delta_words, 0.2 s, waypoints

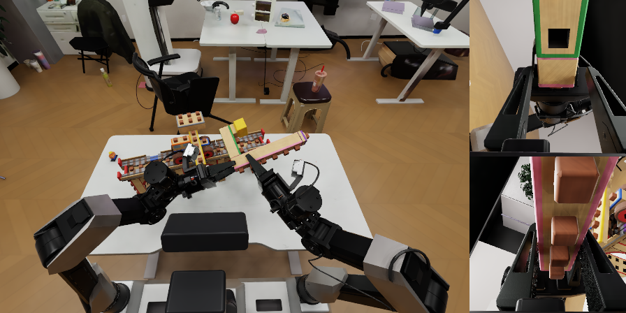R 46 449 348, -57 -19 80, 15 93 33, 31. L -1 459 332, 93 -24 28, -14 -93 -34, 46. Camera 804, 1 78 63, 100 -1 0

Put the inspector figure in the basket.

R right 0 close 31 L left 38 down 8 away 2 ccw 1 tipleft 2 close 8
